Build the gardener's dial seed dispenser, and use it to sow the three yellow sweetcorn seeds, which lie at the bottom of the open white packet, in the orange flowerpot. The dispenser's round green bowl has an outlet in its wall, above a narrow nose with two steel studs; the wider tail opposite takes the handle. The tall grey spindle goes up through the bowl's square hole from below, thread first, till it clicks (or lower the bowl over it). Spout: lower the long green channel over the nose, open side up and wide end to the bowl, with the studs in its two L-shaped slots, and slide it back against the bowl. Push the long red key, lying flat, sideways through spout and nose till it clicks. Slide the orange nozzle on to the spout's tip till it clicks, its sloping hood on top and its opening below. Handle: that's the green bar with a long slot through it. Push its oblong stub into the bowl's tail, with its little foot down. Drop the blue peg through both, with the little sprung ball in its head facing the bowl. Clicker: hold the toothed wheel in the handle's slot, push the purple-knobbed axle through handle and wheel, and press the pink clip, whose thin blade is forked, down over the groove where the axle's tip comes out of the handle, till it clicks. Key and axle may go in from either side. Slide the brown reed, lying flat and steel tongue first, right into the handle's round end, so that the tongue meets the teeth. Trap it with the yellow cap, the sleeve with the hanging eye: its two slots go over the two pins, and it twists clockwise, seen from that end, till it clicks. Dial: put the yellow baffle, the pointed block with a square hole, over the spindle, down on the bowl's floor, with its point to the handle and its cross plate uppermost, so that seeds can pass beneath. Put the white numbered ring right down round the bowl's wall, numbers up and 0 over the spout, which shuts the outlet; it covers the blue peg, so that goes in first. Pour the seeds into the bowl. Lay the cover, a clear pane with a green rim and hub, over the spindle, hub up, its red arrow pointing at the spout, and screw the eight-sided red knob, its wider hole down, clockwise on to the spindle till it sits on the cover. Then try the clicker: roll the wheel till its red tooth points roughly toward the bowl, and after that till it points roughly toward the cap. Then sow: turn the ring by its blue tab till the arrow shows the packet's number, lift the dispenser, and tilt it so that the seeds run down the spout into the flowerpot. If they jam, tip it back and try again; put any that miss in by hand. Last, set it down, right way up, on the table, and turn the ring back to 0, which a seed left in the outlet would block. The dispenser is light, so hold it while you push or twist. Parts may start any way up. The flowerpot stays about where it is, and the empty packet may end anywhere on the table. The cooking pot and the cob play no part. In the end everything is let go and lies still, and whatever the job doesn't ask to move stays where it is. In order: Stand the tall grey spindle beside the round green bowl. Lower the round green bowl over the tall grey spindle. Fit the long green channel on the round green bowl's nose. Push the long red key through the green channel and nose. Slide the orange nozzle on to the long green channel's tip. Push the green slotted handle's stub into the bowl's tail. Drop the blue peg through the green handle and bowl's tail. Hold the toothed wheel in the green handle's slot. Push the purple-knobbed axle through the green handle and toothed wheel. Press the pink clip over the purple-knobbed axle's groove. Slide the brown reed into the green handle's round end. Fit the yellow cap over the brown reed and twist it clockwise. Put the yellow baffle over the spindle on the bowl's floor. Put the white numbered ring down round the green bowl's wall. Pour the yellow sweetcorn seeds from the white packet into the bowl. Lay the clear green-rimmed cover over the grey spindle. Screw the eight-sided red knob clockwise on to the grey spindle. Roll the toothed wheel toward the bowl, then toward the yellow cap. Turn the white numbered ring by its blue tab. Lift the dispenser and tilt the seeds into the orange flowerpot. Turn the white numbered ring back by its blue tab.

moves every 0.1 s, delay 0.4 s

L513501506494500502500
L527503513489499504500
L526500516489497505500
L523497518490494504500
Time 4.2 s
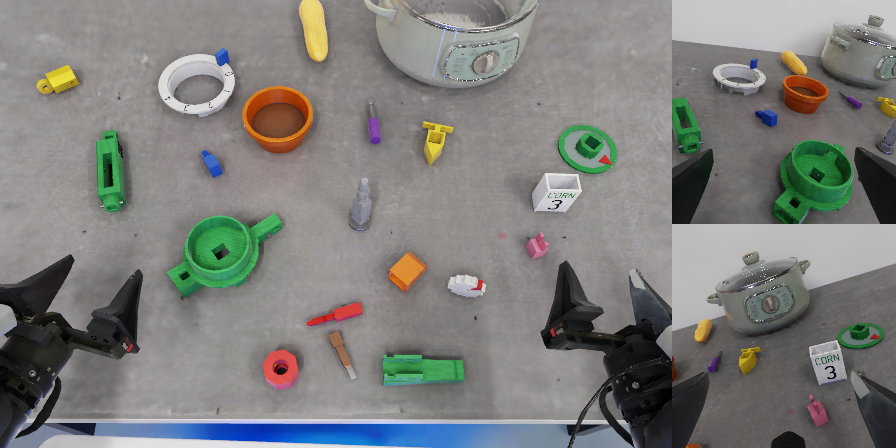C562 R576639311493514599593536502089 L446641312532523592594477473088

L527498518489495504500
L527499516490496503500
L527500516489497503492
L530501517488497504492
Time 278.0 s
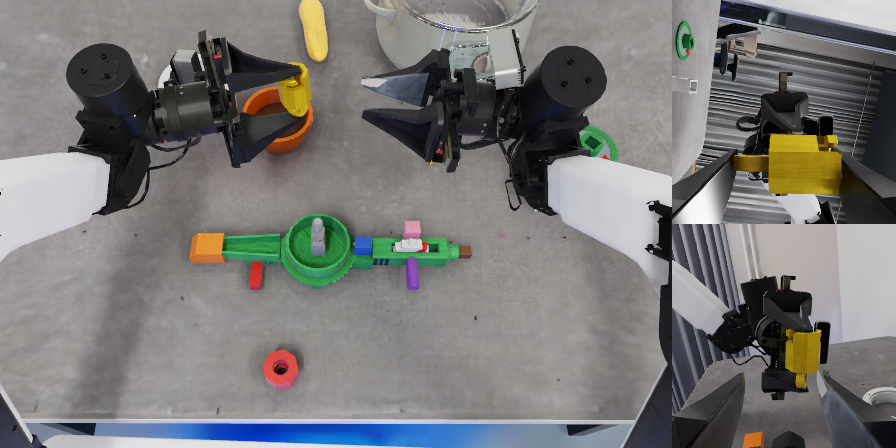C562 R512617349400493505504519598045 L498619354598496518492402519058

L507493495501502496490
L506494495501502496490
L507494495500502496490
L507493496501502496490
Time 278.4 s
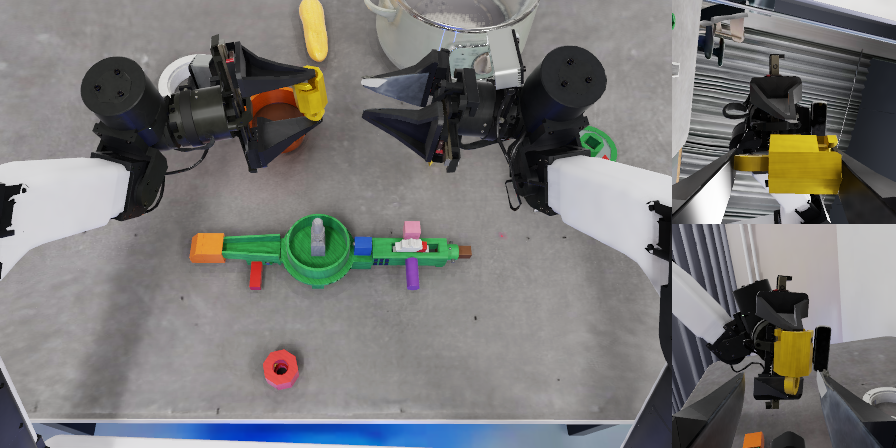C562 R512617349400493505504519598045 L502618351599490513487403520058

L505494497
L502495498
L500496499
L500497499
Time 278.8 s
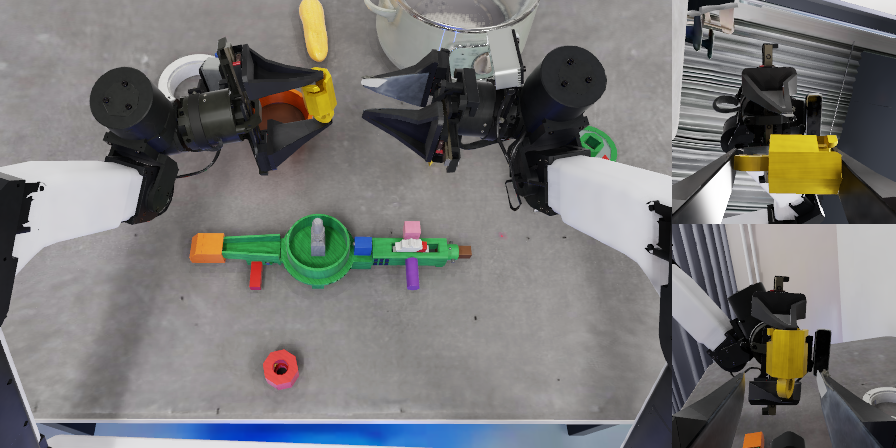C562 R512617349400493505504519598045 L505617350598486511484403520058

L500497499
L500497499
L500497499
L500497499
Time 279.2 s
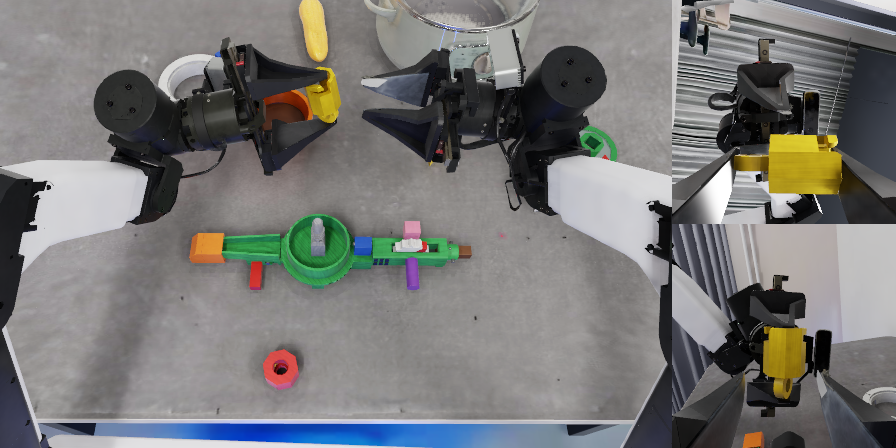C562 R512617349400493505504519598045 L506616349598484510482404520058

L500498499
L500499500
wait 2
R491500501
R483499502501500499500
R482499503
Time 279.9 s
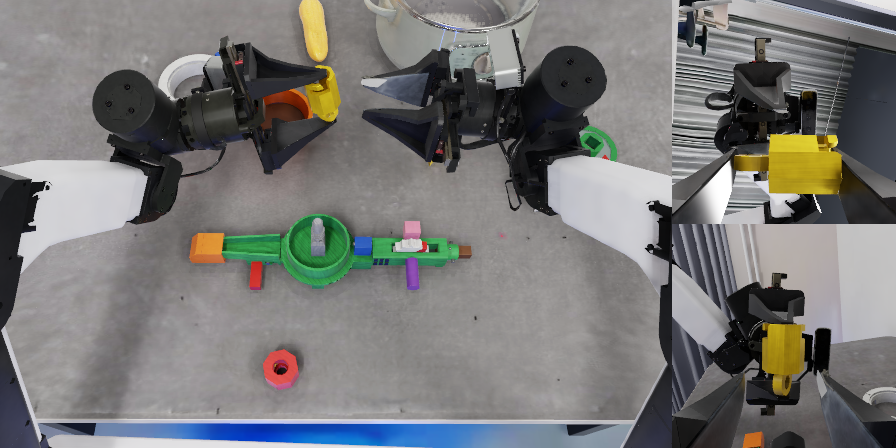C562 R512617349400493505504519598045 L506615349598483510482404520058

R485501503
R489500504
R490500503
R493501503
R493501503
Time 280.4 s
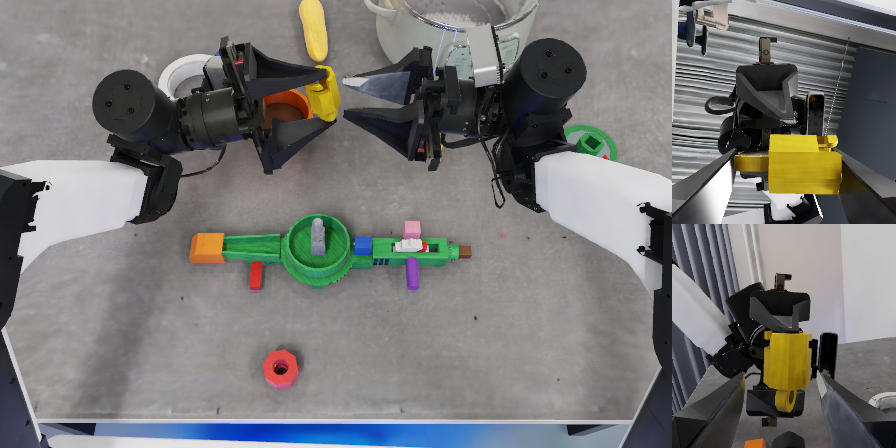C562 R507617349400494504503518598045 L506615349598483510482404520058

R493501503
R492501503
R492501503
R495501503
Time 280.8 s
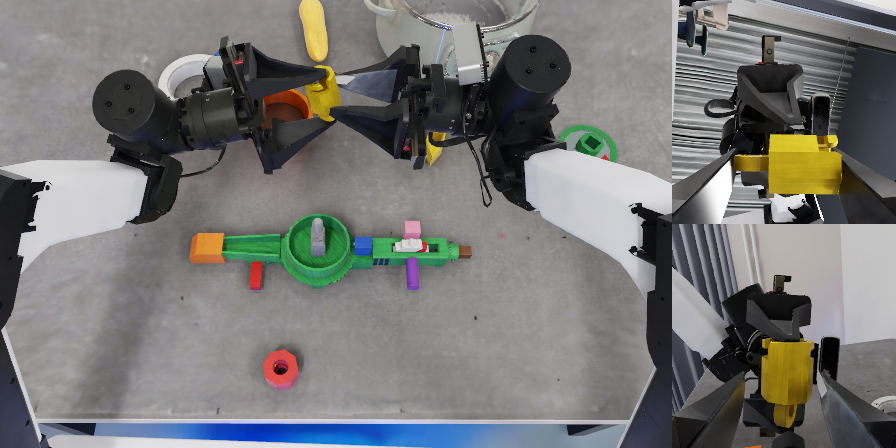C562 R504616349400494504503518598045 L506615349598483510482404520058

R497501502500501500460
R499501502500501500460
R499501501500500500467
R499501500501500500467
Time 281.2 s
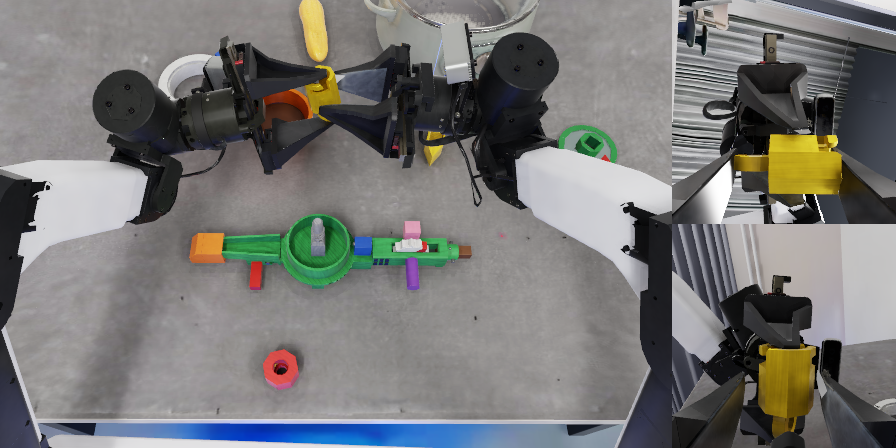C562 R501616349400494504503518598045 L506615349598483510482404520058

R499501500501500500467
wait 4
L500500500499499500514
L500500500499499500512
L500500500499500500510
L501501498
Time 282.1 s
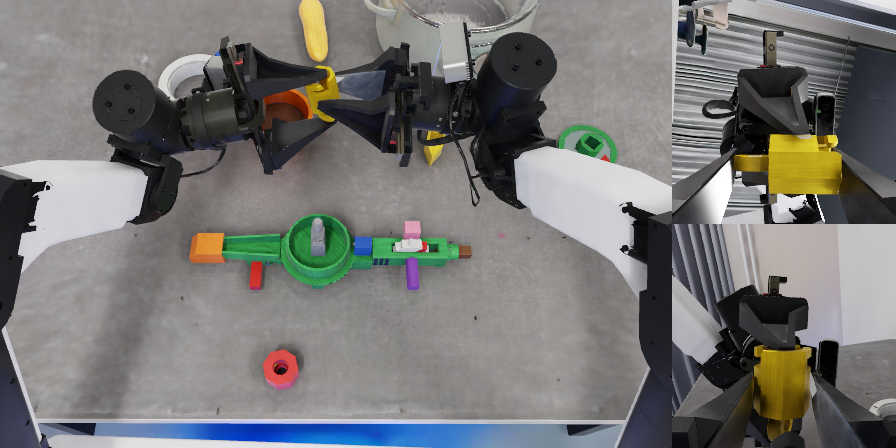C562 R501616350400494505504518598034 L506615349598483510482404519058

L501502497
L501502497
L489504496
L476506495
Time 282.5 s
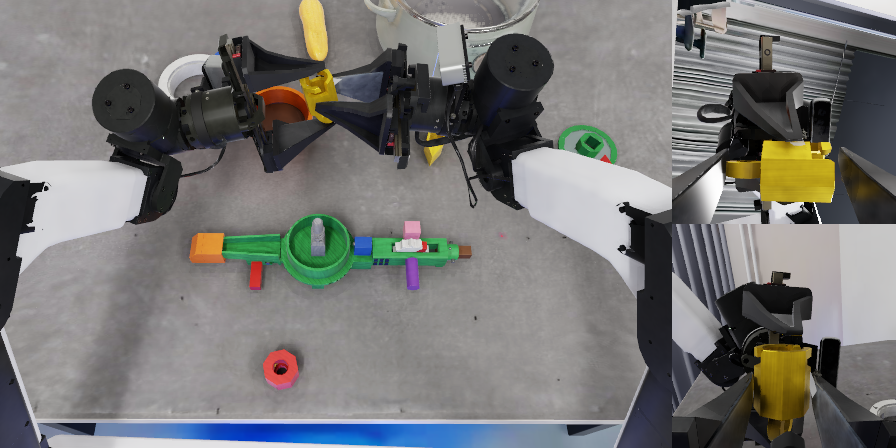C562 R500617350400494505504517598034 L505615350598483511481404520068

L468508493501501501500
L468507492
R511509498503503494490 L475509490503501504500
R521519495506507488490 L479512490505500507500
R527526494509508484490 L490516489510498513500
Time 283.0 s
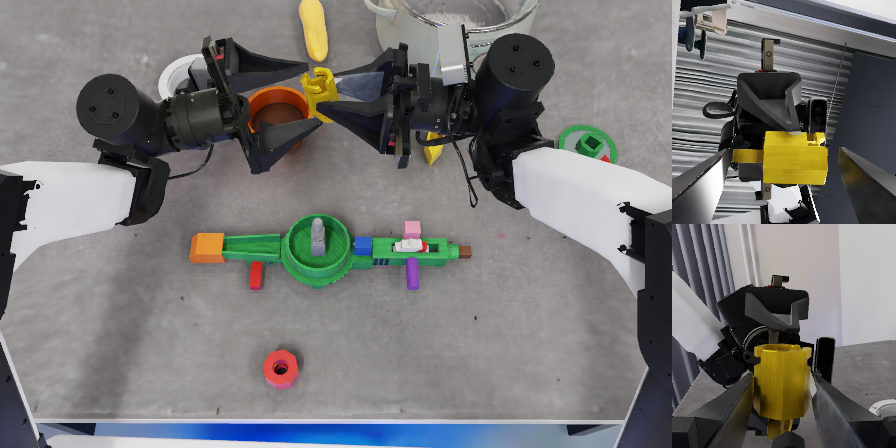C562 R501617350400494505504517598034 L500616350598483512481404520068

R527530493510508483490 L497519489513497516500
R527531492509507482490 L502521489514497518500
R527529492510506482490 L504524489514497519500
R527528491510505482490 L504523490514497519500
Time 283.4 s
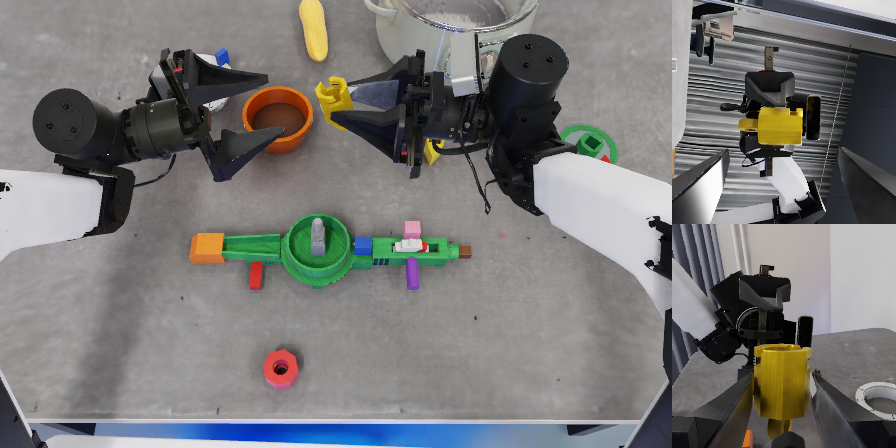C562 R506620349401502511511513599034 L490618348598487514485402516068

R527529491509505482490 L504523490514497519500
R527528491509505482490 L504521490514498518500
R527527491509504481490 L505519490515500518500
R528526491508503481490 L504518491515501519505
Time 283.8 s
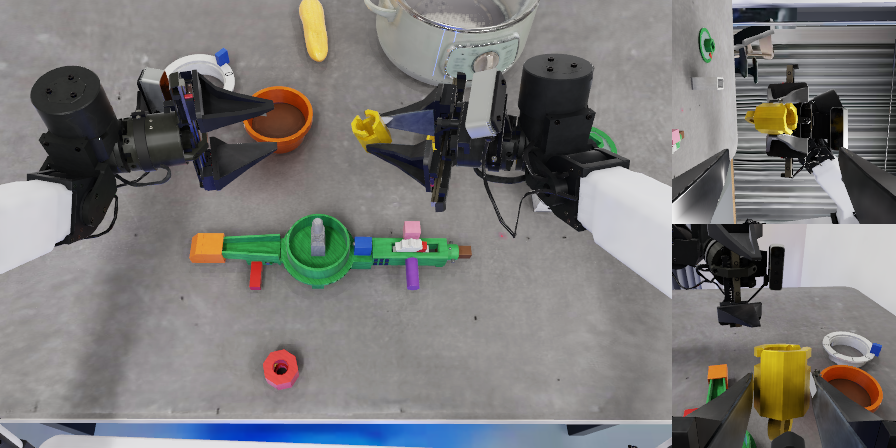C562 R517630346405523523523498597034 L491624345598506519506400500068

R528526491508503481490 L504517491515501519505
R528526491507502481490 L504516491514502519505
R527526491507502481490 L504516491513503519500
R527525491507501481490 L504516491513503519500
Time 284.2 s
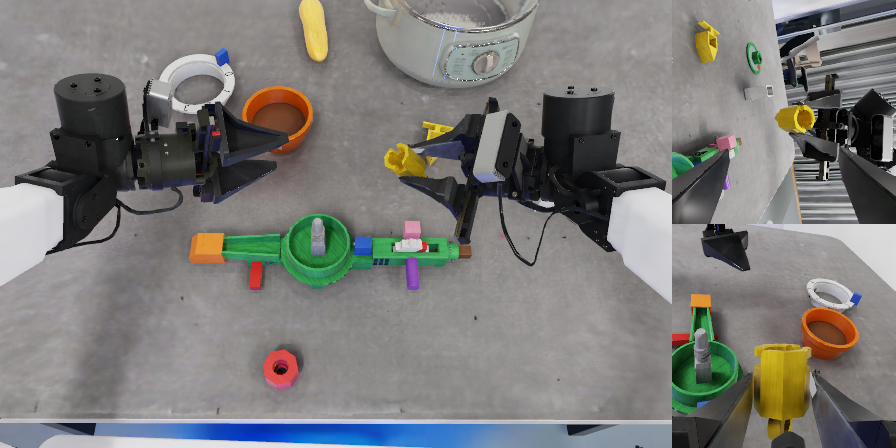C562 R528640343415542533527482594034 L492632342594525525529406484069

R527525491506501481490 L504515491513504519500
R528525491506501481490 L504515492512504520505
R528525491505501481490 L504515492511505520505
R527524491505500480490 L504515492511506520505
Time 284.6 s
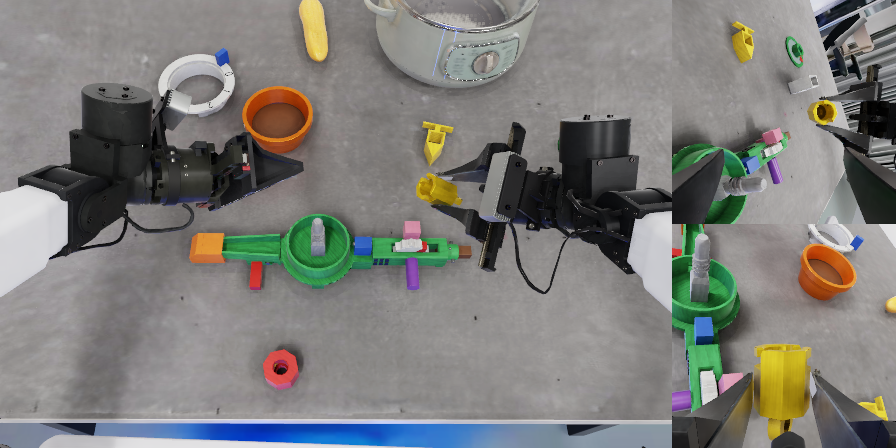C562 R539650340429558540525467591034 L494638338586543529550419470075

R527524492504500480490 L503515492510506519500
R527524492503500480490 L503514492510507519500
R525523493503500482490 L503513492509507518500
R516514496503499488490 L503508495506505512500
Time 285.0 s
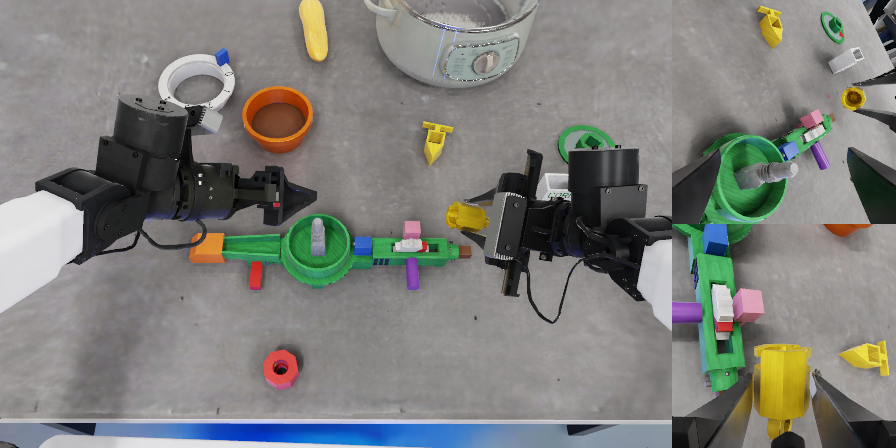C562 R550660337447571546518456588034 L496645335574559532567439457079

R506514498503499492490 L503509495505505512505
R499515498502499493490 L503509495505506513505
R497515497501499495490 L503508494504506512500
R498506500 L502508495504505512500
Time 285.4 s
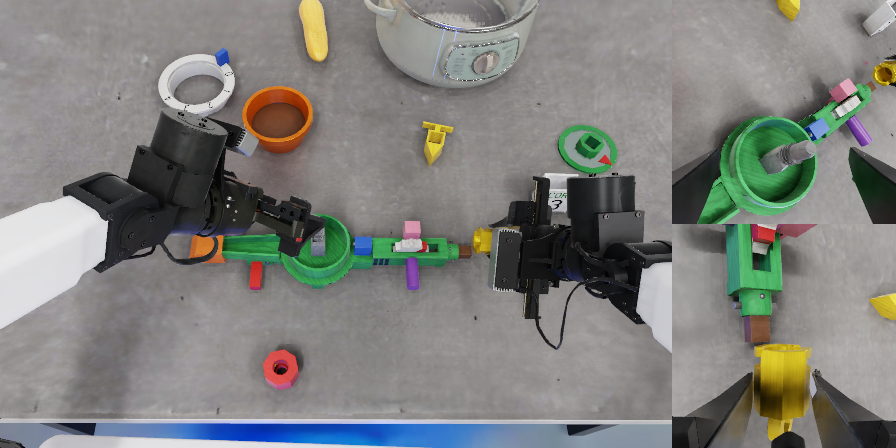C562 R560669333467581548507451587034 L497650332561571535575462446081

R498500501 L503509494504506512500
R497498500 L503509494503506512500
R497499500 L502505496502504507500
R497499500 L502503497501504506500
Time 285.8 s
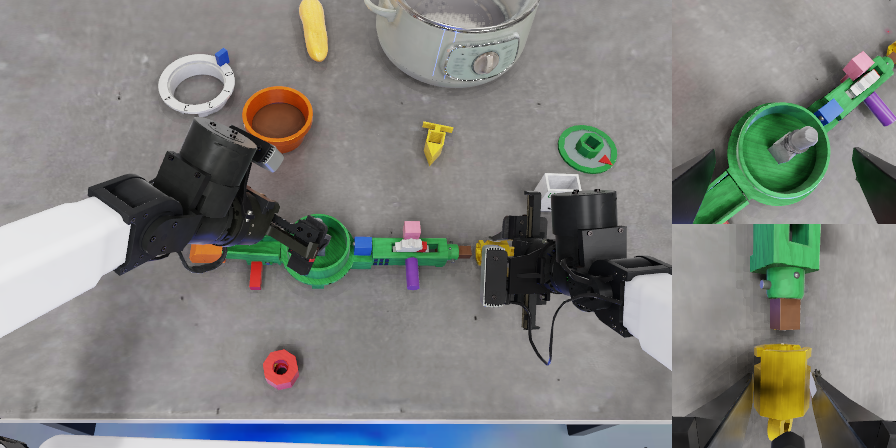C562 R561674332474583549502450586034 L498654330551578535577477440086

R497499500 L503504497501504506500
R497498499 L504506495501505508500
R497499499 L503506495502505508500
R497499499 L502504496502504506500
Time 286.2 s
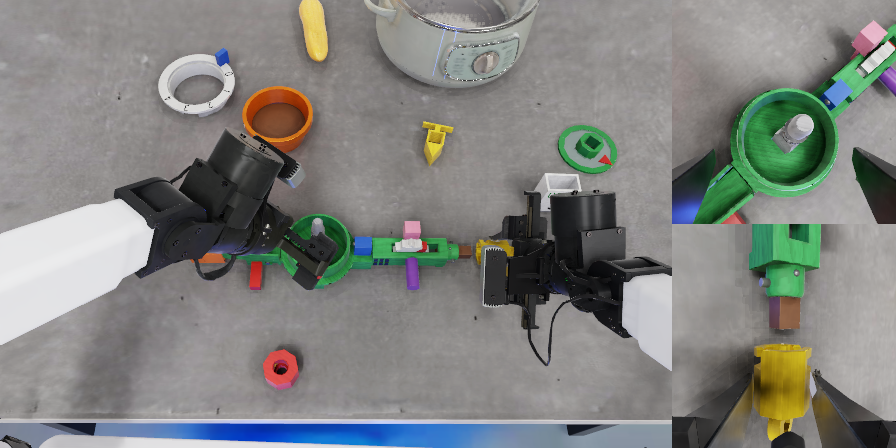C562 R561674333474583550502449586034 L498657329543583536576489436086

R497499499 L502502498501502503500
R497499499 L502500499
R497499499 L502499499
R497499499 L502499499
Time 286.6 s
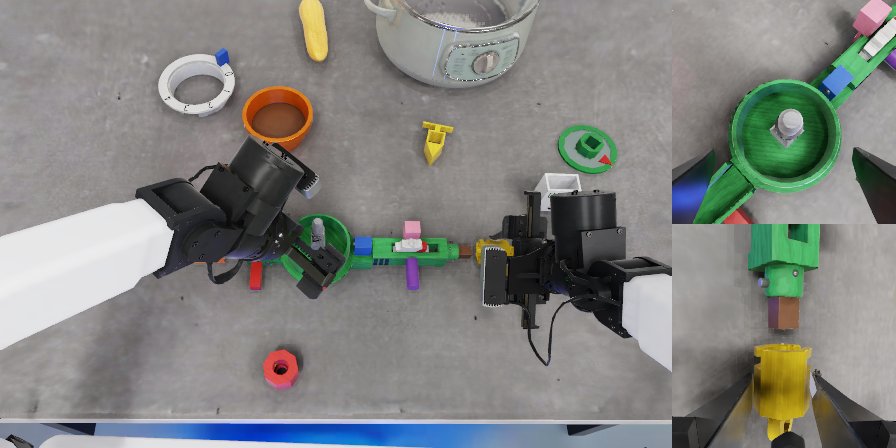C562 R561674333474583550502449586034 L499660327536586535573498432086

R497499499 L502499499
R497499499 L502499499
R498499499 L502499499
R498499499 L502499499
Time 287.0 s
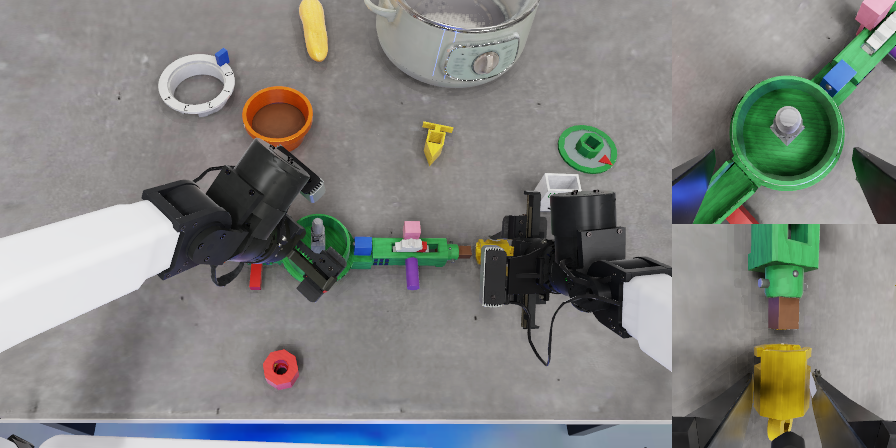C562 R561674333474583550502449586034 L499660327533587536572501431086

hold
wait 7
L503508503
L506514506
L506515506
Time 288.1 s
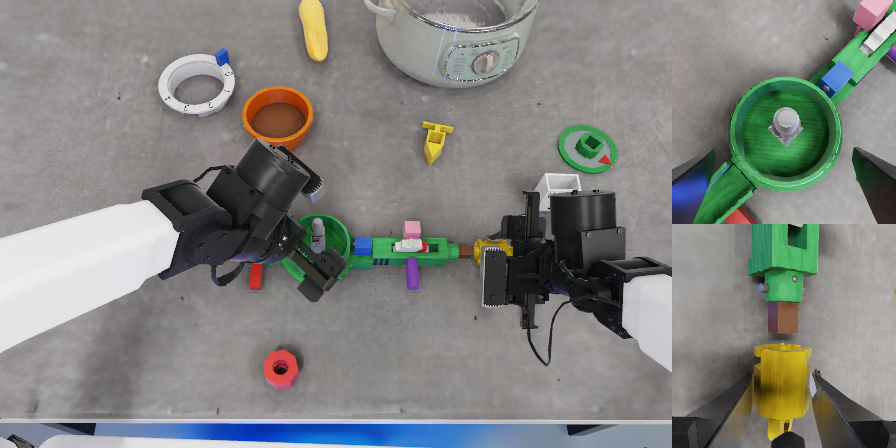C562 R560674333473582550502449586034 L499660327534587536572501431086

L505513505
L504511504
L503510503
L502508502
L502507502
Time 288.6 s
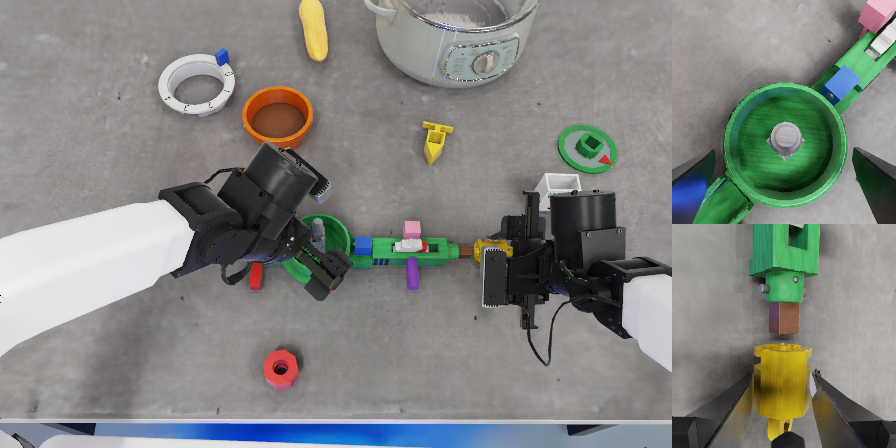C562 R560674332473582550502449586034 L501664329534587536572501431086

L502508502
L502509502
L502507502
L501505501500500500460
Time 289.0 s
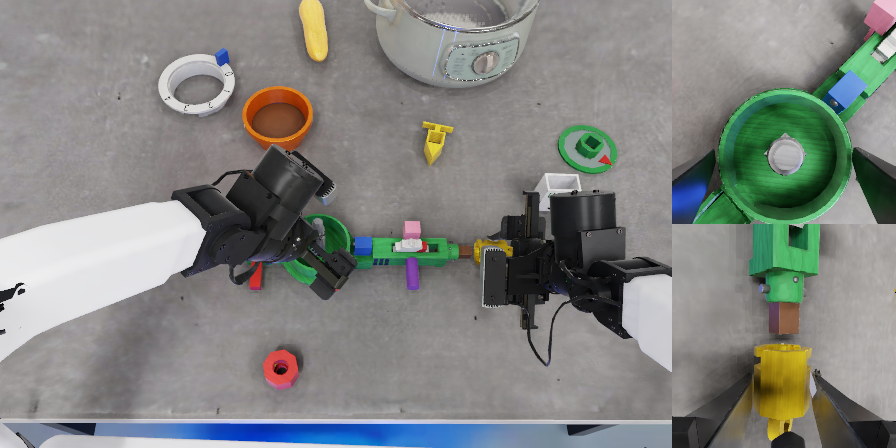C562 R560674332473582550502449586034 L502667330534587536572501431086

L500503500500500500460
L500502500500500500460
L500502500500500500460
L500502500500500500460
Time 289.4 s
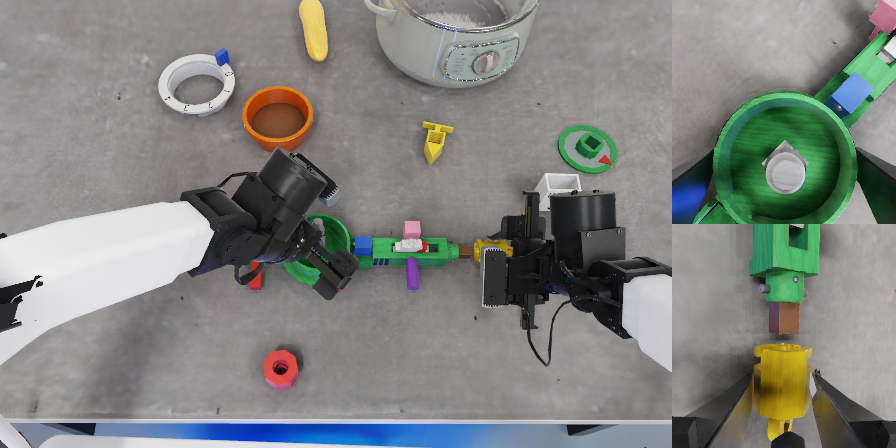C562 R560674332473582550502449586034 L503669331534587536572501431085

L500502500
L500502500
L500502500
L500502500
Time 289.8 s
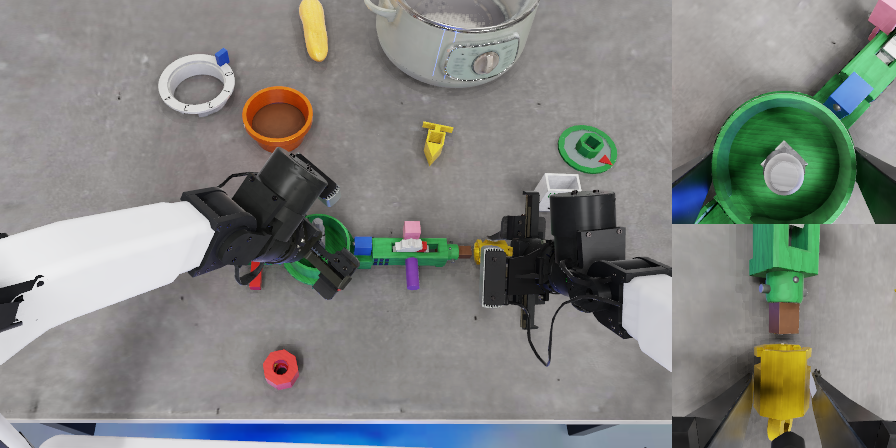C562 R560674332473582550502449586034 L503669331534587536572500431084

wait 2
L500502500
hold
R496500500 L500501500
R492500500 L500500500
R492500501 L500499500
R497500502
R496499502
R494498502
R493499502
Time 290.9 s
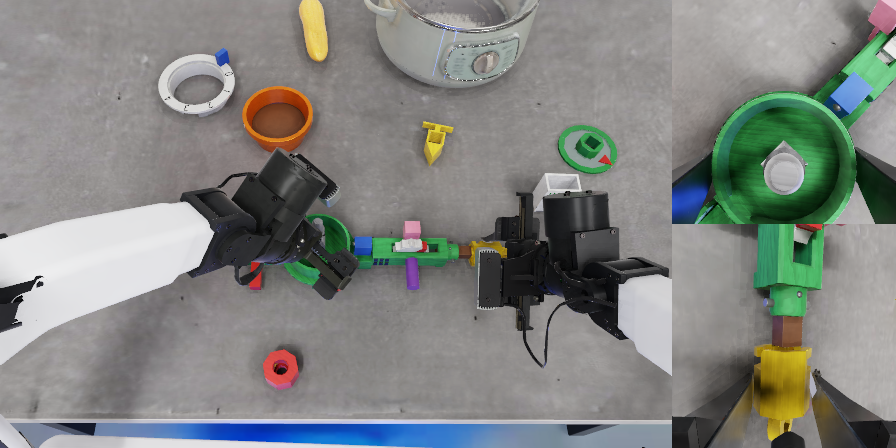C562 R558674332472583549501449586034 L503669331534587536572500431084

R494499503500501500490
R497499503
R500499502
R501499502
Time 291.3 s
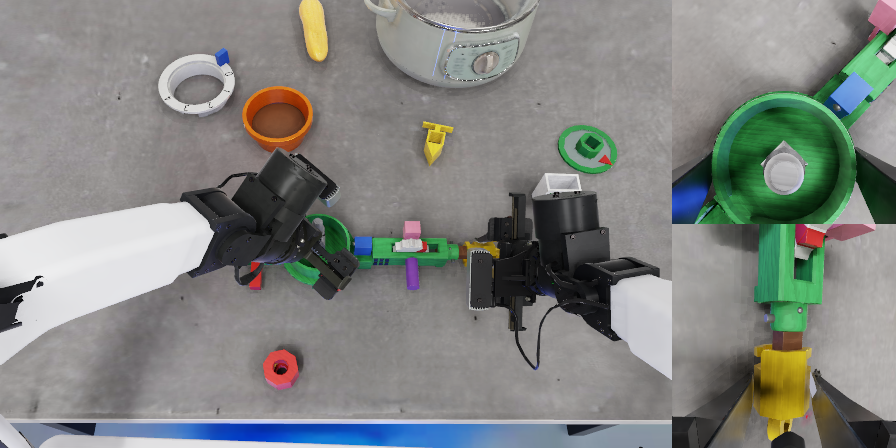C562 R556674332472583549501449586034 L503669331534587536572500431084

R502499502
R502499502
R502499502
R502499502
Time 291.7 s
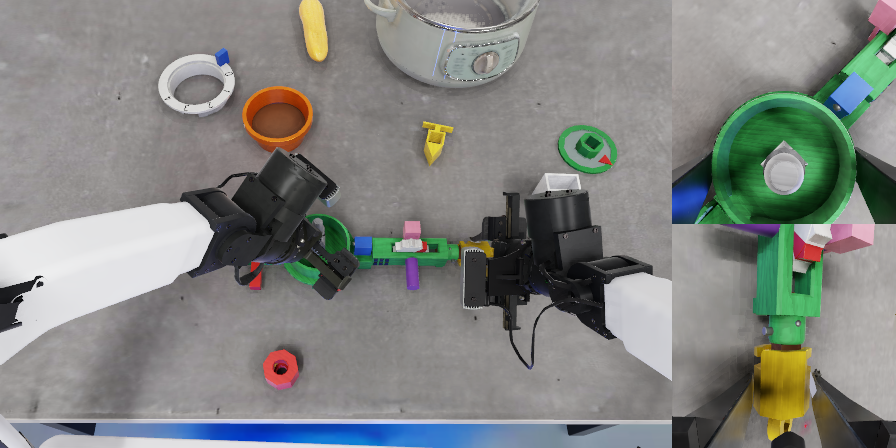C562 R554674332472583549500449586034 L503669331534587536572500431084

R502499502
R501499502
R501499502
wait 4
R499500500
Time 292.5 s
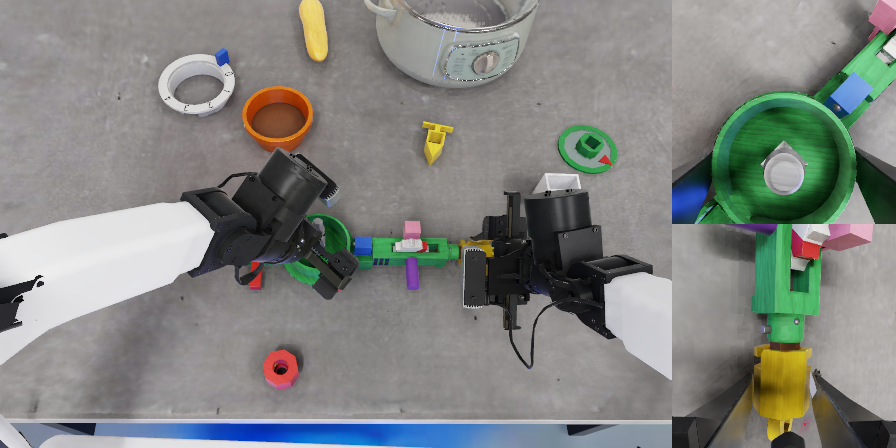C562 R555674332473583549501449586034 L503669331534587536572500431084

R497500500
R494500500
R492500500
R490500500
R489499500
R490500500
R488500499
R486500498500498503490
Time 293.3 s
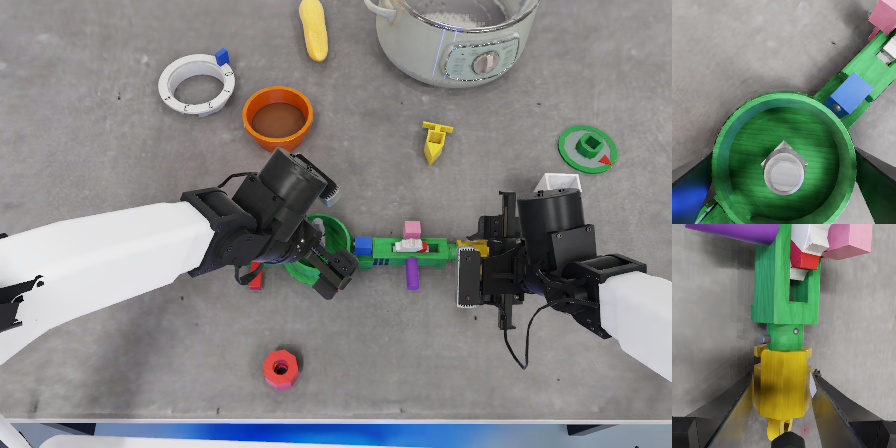C562 R553674332474583549501449586034 L503669331534587536572500431084

R483500498500498504490
R483500498500497504490
R485500498499496504490
R493500498499498502490
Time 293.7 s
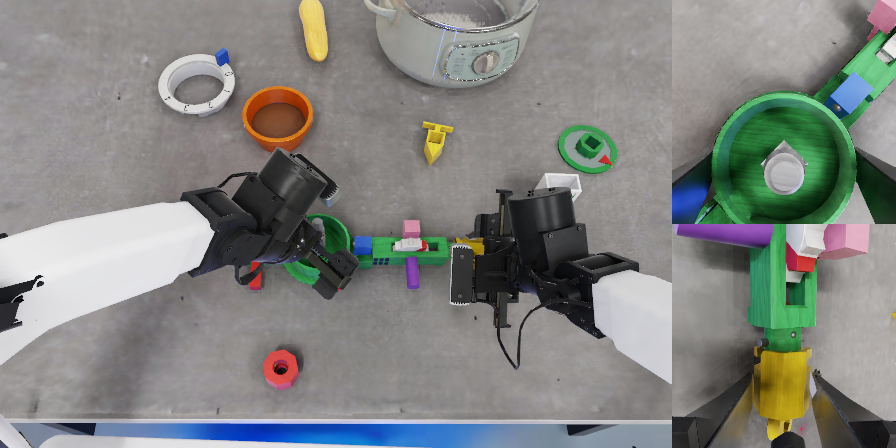C562 R553674333477583550503449586034 L503669331534587536572500431084

R494500498499498502490
R494500498500498502490
R496500498500498502490
R498500498500498502490
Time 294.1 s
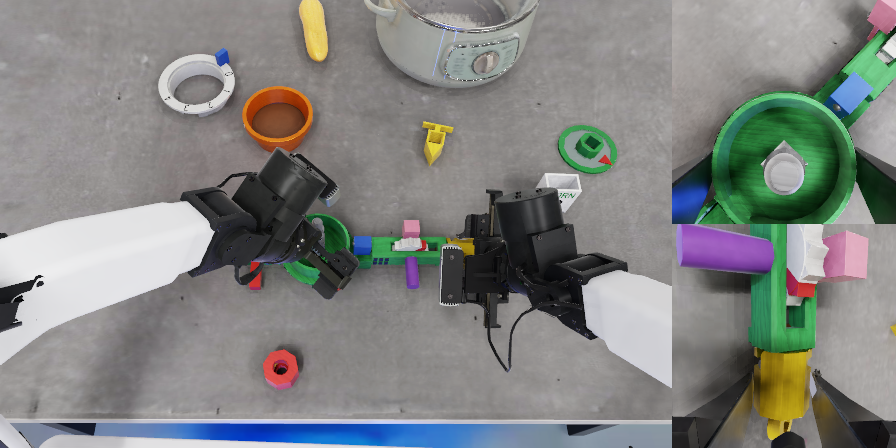C562 R550674333476583551503448586034 L503669331534587536572500431084

R498500498500498502490
R498500498
R498500499
R497500499
R497500499
